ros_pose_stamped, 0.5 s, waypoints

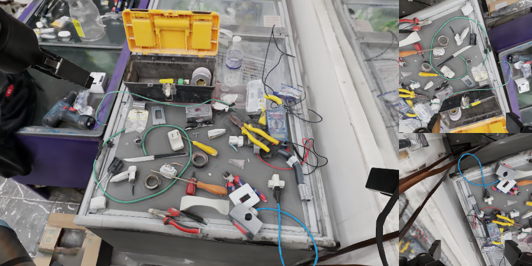R 378 -223 427, 48 1 -88, -1 100 1, 88. L 379 362 425, 49 1 -87, 2 100 2, 88. Camera 145 -6 768, 51 22 -83, 40 -92 0
right_pose: {position: {x: 0.3783, y: -0.2229, z: 0.4272}, orientation: {x: -0.005, y: 0.969, z: 0.004, w: 0.248}}
right_gripper: {position: 0.0876}
left_pose: {position: {x: 0.3794, y: 0.3615, z: 0.4252}, orientation: {x: 0.013, y: 0.967, z: 0.008, w: 0.253}}
left_gripper: {position: 0.0876}

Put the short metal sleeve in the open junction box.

left_pose: {position: {x: 0.4515, y: 0.3601, z: 0.3802}, orientation: {x: -0.022, y: 0.967, z: 0.017, w: 0.254}}
